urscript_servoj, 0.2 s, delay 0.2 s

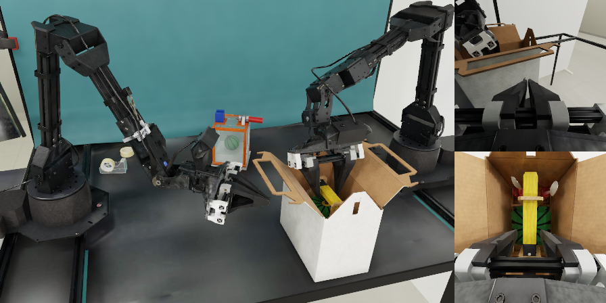R joints 16 10 12 26 64 -85, -199 -97 143, -41 -3 -91, -2 100 -2, 39. L joints -29 12 50 -2 -55 1, -221 54 163, -45 -88 -12, -89 46 0, 0. Camera -811 277 627, 84 -21 -49, -24 -97 0
servoj([0.2878, 0.1829, 0.2076, 0.4591, 1.1203, -1.4820]) # right
rq_move(91) # right
servoj([-0.5112, 0.2089, 0.8718, -0.0351, -0.9613, 0.0140]) # left
rq_move(255) # left

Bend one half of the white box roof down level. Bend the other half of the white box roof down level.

servoj([0.2889, 0.1251, 0.0925, 0.4324, 1.2653, -1.4010]) # right
rq_move(85) # right
servoj([-0.5046, 0.3036, 0.7285, -0.0288, -0.9209, 0.0161]) # left
